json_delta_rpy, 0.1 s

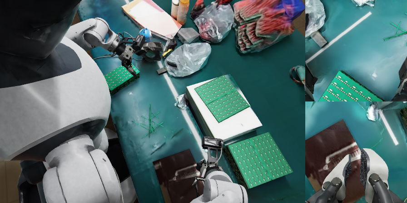R 360 -305 163, 31 45 -84, 80 -60 -3, 12. L 341 209 201, 55 -55 -63, -71 -70 -1, 121. Camera 105 -336 968, 22 40 -89, 88 -48 0

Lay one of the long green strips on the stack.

{"right": {"position": {"x": -2.6, "y": 0.1, "z": -4.0}, "rotation": {"roll": -1.3, "pitch": 0.8, "yaw": 2.1}, "grip": 0.09}, "left": {"position": {"x": -5.8, "y": -10.8, "z": -6.3}, "rotation": {"roll": 0.0, "pitch": 0.1, "yaw": -1.4}}}
